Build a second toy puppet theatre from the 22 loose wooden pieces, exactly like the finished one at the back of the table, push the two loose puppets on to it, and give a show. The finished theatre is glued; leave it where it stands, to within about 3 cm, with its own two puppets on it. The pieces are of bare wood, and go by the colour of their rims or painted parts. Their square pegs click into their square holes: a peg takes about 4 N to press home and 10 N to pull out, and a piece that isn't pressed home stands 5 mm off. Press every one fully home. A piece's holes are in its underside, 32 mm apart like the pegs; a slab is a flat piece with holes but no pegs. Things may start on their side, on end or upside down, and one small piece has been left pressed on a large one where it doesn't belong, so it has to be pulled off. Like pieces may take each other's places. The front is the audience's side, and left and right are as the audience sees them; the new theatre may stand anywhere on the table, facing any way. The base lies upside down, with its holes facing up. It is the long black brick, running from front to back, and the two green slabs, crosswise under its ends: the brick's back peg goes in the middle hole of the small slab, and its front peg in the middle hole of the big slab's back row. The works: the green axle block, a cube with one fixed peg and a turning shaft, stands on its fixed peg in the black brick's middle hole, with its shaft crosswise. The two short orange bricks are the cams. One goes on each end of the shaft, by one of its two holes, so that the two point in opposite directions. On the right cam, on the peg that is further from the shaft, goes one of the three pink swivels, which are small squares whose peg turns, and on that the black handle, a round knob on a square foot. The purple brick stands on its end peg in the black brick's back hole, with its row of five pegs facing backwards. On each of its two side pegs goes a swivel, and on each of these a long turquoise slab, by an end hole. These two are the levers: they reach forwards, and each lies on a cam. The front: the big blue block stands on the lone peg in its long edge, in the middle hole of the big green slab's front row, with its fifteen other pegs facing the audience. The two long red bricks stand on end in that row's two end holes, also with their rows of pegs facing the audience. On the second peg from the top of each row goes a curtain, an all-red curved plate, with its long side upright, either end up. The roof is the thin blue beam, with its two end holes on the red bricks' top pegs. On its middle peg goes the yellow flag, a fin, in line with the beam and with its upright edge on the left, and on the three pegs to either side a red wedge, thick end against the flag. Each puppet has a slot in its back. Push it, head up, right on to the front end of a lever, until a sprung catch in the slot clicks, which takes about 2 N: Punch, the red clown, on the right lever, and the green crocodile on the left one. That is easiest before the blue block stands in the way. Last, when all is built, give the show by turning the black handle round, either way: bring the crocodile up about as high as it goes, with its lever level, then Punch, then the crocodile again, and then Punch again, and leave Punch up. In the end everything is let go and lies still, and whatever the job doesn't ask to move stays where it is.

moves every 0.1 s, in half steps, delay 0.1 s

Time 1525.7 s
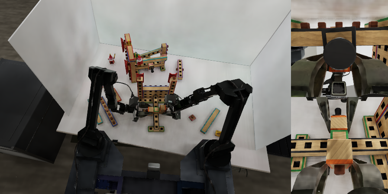C560 R525736359433574505497504400031 L511732361597523498502500600031

R450488469497482515490 L537490467503518495490
R450486471497480515490 L535490467503518495490
R448484469498480509490 L537490467503518495490
R444478470500482502490 L537488465503518495490
